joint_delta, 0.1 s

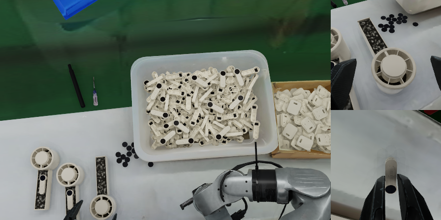R joints -58 -55 80 -32 -40 -33 73, 134 -101 34, -3 -1 -100, -43 90 0, 12. L joints 55 9 15 -47 -5 8 -44, 133 149 76, 79 -41 -46, -45 -89 2, 80. Camera 149 -11 867, 26 -2 -97, -10 -100 0

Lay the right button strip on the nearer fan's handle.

R489504501505515484500488 L506509510498482489494501
